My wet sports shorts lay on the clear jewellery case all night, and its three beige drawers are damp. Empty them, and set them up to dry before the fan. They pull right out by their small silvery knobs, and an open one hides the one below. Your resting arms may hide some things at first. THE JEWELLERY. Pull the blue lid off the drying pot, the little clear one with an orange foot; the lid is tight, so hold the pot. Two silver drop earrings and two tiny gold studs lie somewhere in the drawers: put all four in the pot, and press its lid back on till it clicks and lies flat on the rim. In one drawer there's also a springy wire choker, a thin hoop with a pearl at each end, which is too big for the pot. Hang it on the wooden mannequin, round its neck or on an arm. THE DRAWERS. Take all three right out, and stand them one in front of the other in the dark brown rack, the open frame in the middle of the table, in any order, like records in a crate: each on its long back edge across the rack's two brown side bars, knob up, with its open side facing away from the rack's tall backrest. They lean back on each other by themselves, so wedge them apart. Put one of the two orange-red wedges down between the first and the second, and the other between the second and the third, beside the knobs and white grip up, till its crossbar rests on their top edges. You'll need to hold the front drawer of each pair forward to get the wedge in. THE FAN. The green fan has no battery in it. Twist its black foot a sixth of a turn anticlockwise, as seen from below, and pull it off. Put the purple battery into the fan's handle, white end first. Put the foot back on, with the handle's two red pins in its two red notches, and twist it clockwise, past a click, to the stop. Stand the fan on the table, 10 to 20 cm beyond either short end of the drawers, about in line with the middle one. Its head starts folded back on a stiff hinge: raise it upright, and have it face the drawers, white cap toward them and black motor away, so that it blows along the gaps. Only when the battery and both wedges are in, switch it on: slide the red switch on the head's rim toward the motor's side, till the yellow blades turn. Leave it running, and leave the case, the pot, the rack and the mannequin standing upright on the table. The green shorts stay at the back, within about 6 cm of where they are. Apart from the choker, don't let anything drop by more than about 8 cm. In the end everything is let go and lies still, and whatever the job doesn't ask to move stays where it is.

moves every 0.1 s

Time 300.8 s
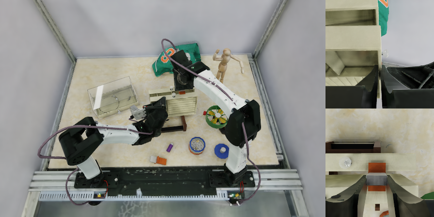C560 R516694392496583556599498510028 L494697378499522598497402522003

R496505499
R496505499
R496505499
R496505499
R496505499500499501521 L499501499498501500537
R496505499500499501521 L499501499498502500537
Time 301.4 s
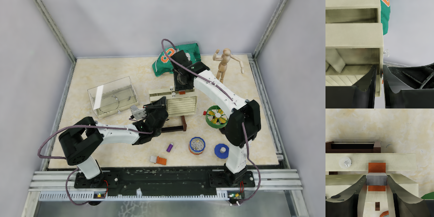C560 R516695392496583556599498510037 L495698378500524597497403524023

R496505499500499501520 L499500499499501501530
R496500500 L497495500
R496497501 L496493501
R497498501 L496493501
